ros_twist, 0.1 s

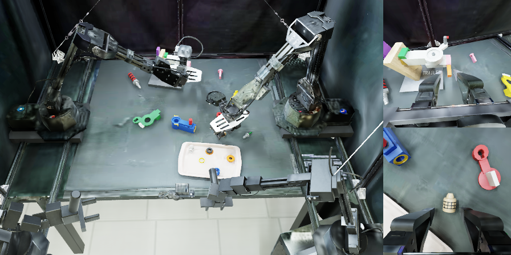R -69 -162 26, 20 16 -97, 54 -84 -3, 41. L 210 -21 100, 84 -19 -50, -23 -97 -1, 29. Camera -883 -16 1017, 65 -2 -76, -2 -100 0

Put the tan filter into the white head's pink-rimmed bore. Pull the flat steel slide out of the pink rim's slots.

right_twist: {linear: {x: 0.004, y: 0.003, z: 0.001}, angular: {x: 0.00, y: 0.00, z: 0.00}}
right_gripper: {position: 0.042}
left_twist: {linear: {x: -0.004, y: -0.001, z: -0.004}, angular: {x: 0.00, y: 0.00, z: 0.00}}
left_gripper: {position: 0.029}
